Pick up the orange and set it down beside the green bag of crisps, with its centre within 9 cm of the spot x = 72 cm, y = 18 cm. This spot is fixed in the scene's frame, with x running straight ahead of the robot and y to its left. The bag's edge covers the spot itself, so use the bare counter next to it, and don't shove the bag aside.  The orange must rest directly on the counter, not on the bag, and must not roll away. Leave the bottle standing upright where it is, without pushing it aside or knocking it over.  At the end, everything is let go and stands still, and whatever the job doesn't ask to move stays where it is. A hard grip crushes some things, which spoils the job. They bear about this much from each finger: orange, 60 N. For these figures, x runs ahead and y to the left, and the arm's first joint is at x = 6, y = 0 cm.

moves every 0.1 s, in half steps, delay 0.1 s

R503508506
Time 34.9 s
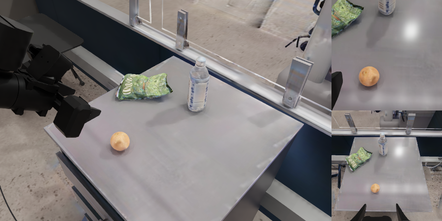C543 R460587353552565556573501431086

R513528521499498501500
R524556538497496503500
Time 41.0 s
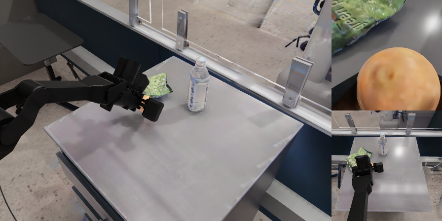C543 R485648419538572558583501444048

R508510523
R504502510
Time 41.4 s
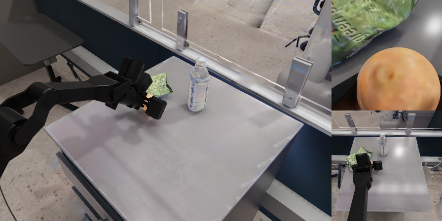C543 R487651423538572559583501445048

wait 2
R500502500
R500506500
R500508500
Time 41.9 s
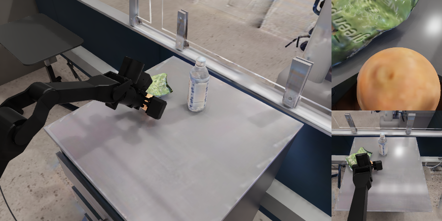C543 R487651423538572559583501445048

R500510500
R499512499
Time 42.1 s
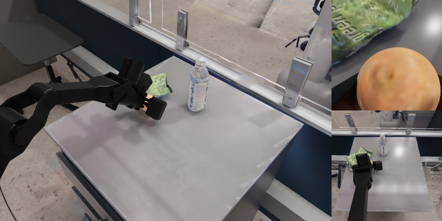C543 R487651423538572559583501445048

R500510500
R500510500
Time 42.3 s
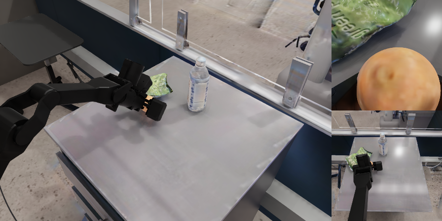C543 R487652423538572559583501445048

R500508500
R499510499
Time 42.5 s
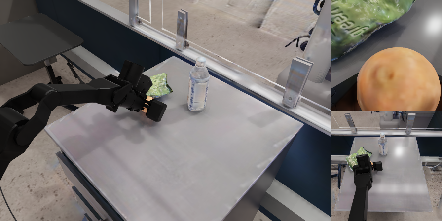C543 R487653423538572559583501445048

R500510500
R500512500
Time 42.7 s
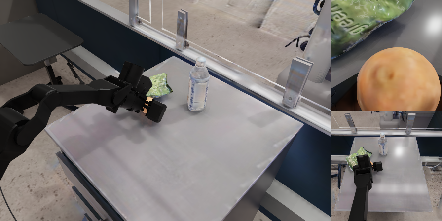C543 R487654423538572559583501445048

R500512500
R500500500
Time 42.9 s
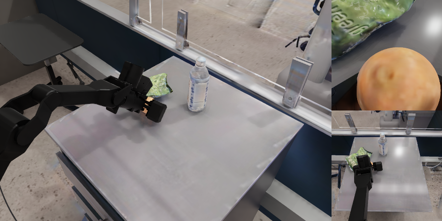C543 R487654423538571559583501445048

R500500500
hold
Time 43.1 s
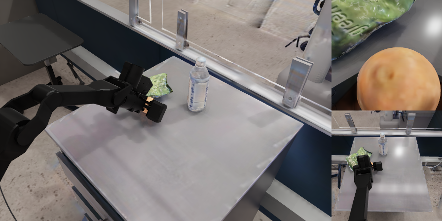C543 R487654423538571559583501445048

hold
R500502500501500499533
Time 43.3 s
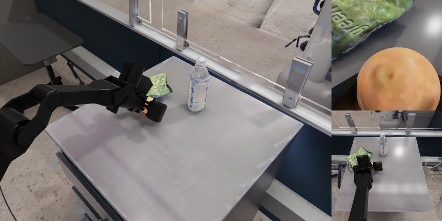C543 R487654423538572559583501445048

R500502500501500499533
R499504499500500500522
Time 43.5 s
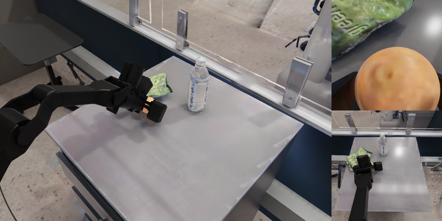C543 R487654423538571559583501445069

hold
hold
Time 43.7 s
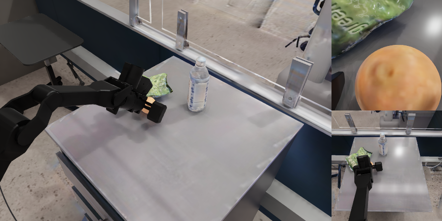C543 R487655423538571559583501445081

hold
hold
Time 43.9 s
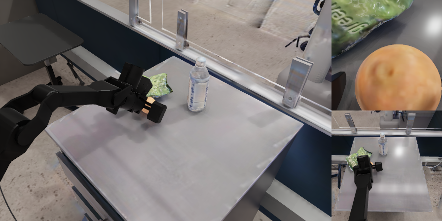C543 R487655423538571559583501445080

hold
R496488493
R489476486
R482456476
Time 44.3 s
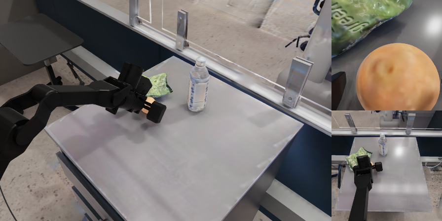C543 R486653422538571559583501445080

R479444470
R479430467
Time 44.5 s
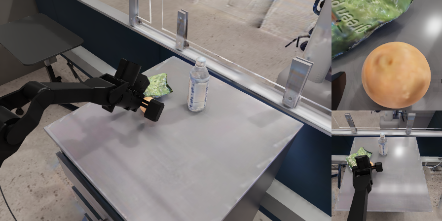C543 R484648419538571559583501445080

R479424467
R483428472
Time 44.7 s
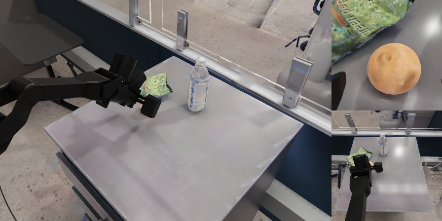C543 R482641416538571559583501445080

R486436477
R490464487
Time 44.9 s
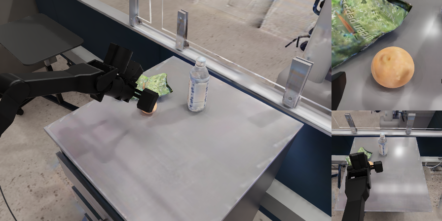C543 R481634414538571559583501445080

R496488496
hold
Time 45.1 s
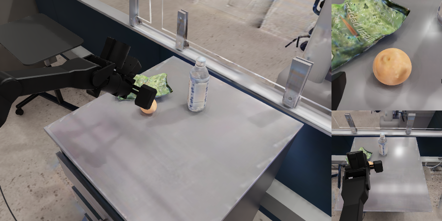C543 R480631413538571559583501445080

hold
hold
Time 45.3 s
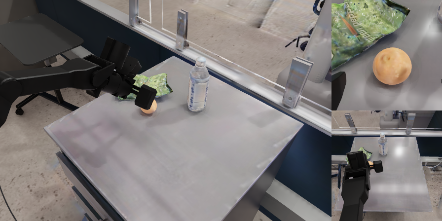C543 R480631413538571559583501445080

hold
hold
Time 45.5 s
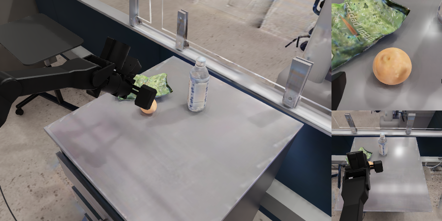C543 R480631413538571559583501445080

hold
hold
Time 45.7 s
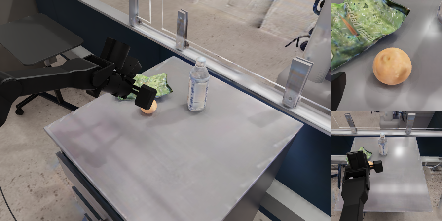C543 R480631413538571559583501445080

hold
hold
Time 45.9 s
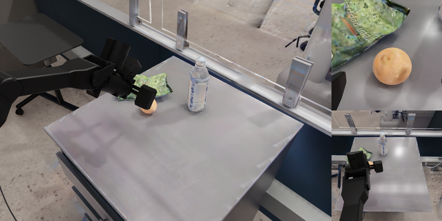C543 R480631413538571559583501445080

hold
hold
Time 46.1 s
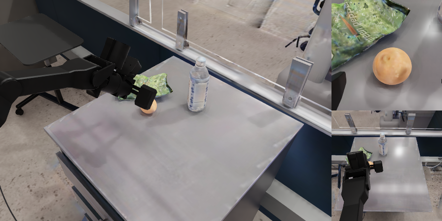C543 R480631413538571559583501445080

hold
hold
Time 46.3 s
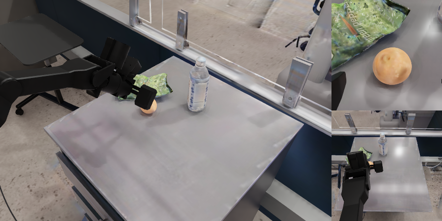C543 R480631413538571559583501445080

done
